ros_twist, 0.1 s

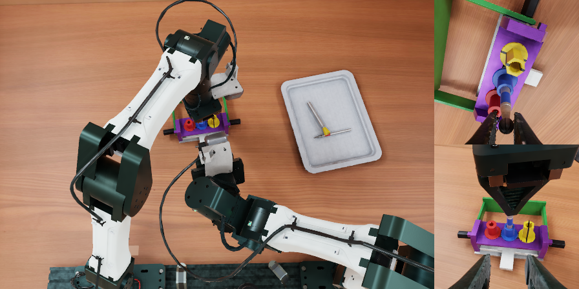R 267 44 147, 89 22 -40, 23 -97 -1, 24. L 364 65 114, -1 0 -100, -91 -42 1, 10. Camera 17 19 892, 33 1 -95, -2 -100 -2

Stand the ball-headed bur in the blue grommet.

right_twist: {linear: {x: 0.000, y: 0.000, z: 0.000}, angular: {x: 0.00, y: 0.00, z: 0.00}}
right_gripper: {position: 0.023}
left_twist: {linear: {x: -0.001, y: 0.002, z: -0.013}, angular: {x: 0.01, y: -0.01, z: -1.05}}
left_gripper: {position: 0.007}
